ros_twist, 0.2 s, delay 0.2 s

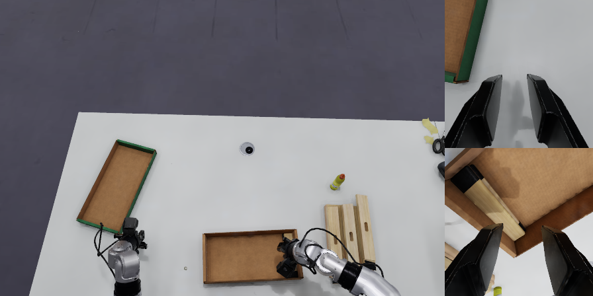R 215 -133 98, 16 17 -97, 52 82 23, 37. L 278 324 68, 54 -3 -84, -5 -100 0, 24. Camera 42 37 1137, 45 2 -89, 1 -100 -2

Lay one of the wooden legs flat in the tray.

right_twist: {linear: {x: 0.026, y: -0.048, z: 0.007}, angular: {x: 0.55, y: 0.14, z: -1.12}}
right_gripper: {position: 0.046}
left_twist: {linear: {x: 0.000, y: 0.000, z: 0.000}, angular: {x: 0.00, y: 0.00, z: 0.00}}
left_gripper: {position: 0.024}
